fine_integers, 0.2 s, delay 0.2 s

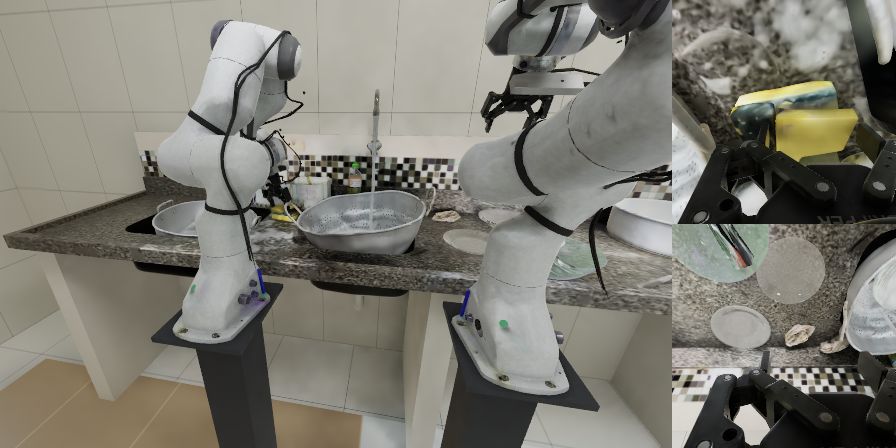R 345 -358 573, 46 1 -89, 0 100 1, 88. L 593 406 226, 19 -15 -97, 43 90 -6, 88. Camera -538 -53 628, 91 17 -37, 18 -98 0
34464,-35783,57330,36,26692,100,8840,59251,40590,22622,6266,28485,-1634,8840

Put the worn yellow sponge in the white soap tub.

34464,-35783,57336,37,26691,101,8840,59728,40524,21245,6251,28397,-1502,8840
